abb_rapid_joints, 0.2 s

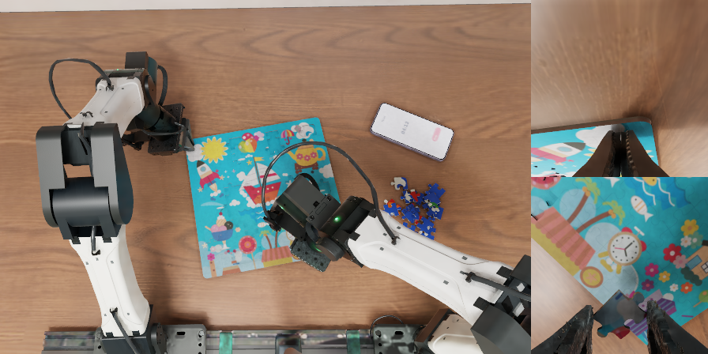R joints 49 88 47 -39 0 -11, 187 -42 64, 12 13 -99, 85 -52 3, 36. L joints 2 128 89 -53 22 -83, 401 208 20, -2 -36 -93, 100 -7 0, 0. Camera 27 30 890, 33 1 -95, 0 -100 -2
T_ROB_R: MoveAbsJ [48.6,88.3,47.3,-38.8,-0.5,-11.0], vmax, fine, tool0;
T_ROB_R: g_MoveTo 36.1;
T_ROB_L: MoveAbsJ [1.5,128.3,88.6,-52.8,21.8,-83.3], vmax, fine, tool0;
T_ROB_L: g_MoveTo 0.0;

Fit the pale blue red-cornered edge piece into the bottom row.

T_ROB_R: MoveAbsJ [51.2,92.7,51.1,-38.1,-3.4,-23.1], vmax, fine, tool0;
T_ROB_R: g_MoveTo 32.2;
T_ROB_L: MoveAbsJ [1.3,129.3,87.6,-52.9,20.7,-83.1], vmax, fine, tool0;
